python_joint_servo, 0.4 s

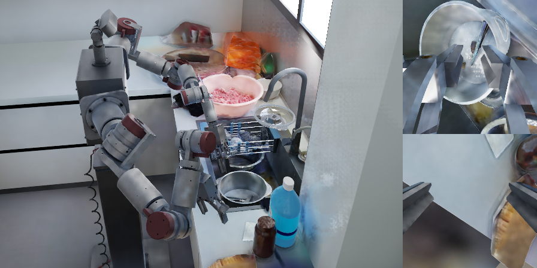R joints 135 -26 -87 -123 85 130 13, 310 -474 305, 29 -2 -96, 61 -76 21, 82. L joints 18 97 -6 -60 -62 54 55, 421 -78 190, 20 -47 -86, -58 65 -49, 22. Camera 110 -1551 1405, 11 82 -56, 99 -14 0
right.servo_j([2.355, -0.450, -1.525, -2.152, 1.479, 2.270, 0.230])
right.gripper.move(0.082)
left.servo_j([0.313, 1.697, -0.101, -1.049, -1.078, 0.946, 0.957])
left.gripper.move(0.022)

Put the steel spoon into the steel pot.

left.servo_j([0.195, 1.479, -0.170, -1.495, -1.035, 1.251, 0.599])
left.gripper.move(0.024)
